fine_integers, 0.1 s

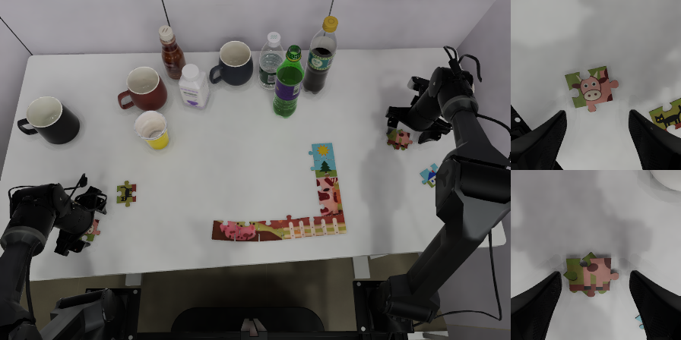R 397 -403 27, 0 0 -100, -35 -94 0, 73. L 173 342 37, 3 1 -100, 93 -38 2, 68. Camera -3 -2 848, 35 -3 -94, -2 -100 2
39687,-40317,2671,30902,-5509,7,7311,17312,34166,3699,25988,17507,437,6797

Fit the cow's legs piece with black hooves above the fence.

39689,-40306,2663,30902,-5502,4,7346,18087,35420,4034,25066,18805,414,6876
